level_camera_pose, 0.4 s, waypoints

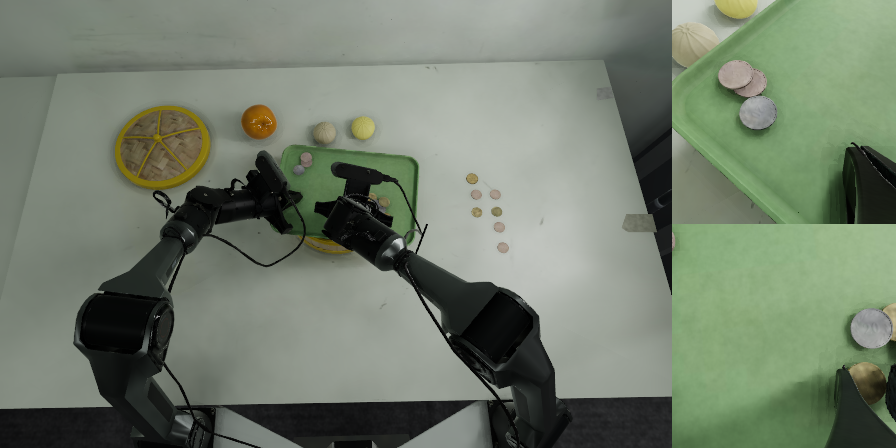R 27 825 344, 10 89 45, 98 0 -22, 22. L -97 831 376, 64 66 39, 52 0 -85, 0. Camera 912, -2 93 36, 100 2 0
R507706336510589545598500478022 L476708344564566539552500415000

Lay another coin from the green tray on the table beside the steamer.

R507698336510589545597501478020
